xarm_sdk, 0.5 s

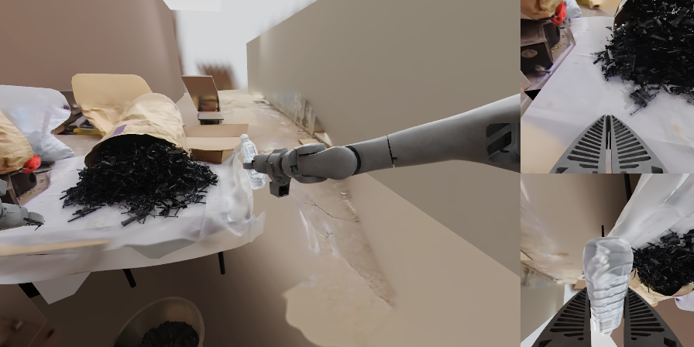R 738 56 167, 82 43 -37, -45 89 5, 60. L 555 743 50, 68 24 -69, 34 -94 0, 4. Base. Camera 32 21 490, 89 1 -46, 1 -100 -1
right.set_servo_cartesian([737.8, 56.2, 167.4, 173.1, 68.1, -160.0])
right.set_gripper_position(423)
left.set_servo_cartesian([555.0, 743.2, 49.6, 179.6, -46.1, 20.1])
left.set_gripper_position(30)
base.move(0.0, 0.0, 0.0)

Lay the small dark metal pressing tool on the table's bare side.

right.set_servo_cartesian([737.7, 56.2, 167.2, 173.1, 68.1, -159.9])
right.set_gripper_position(344)
left.set_servo_cartesian([553.6, 769.3, 23.9, 180.0, -46.6, 22.5])
left.set_gripper_position(9)
base.move(-0.1, 0.0, 0.0)
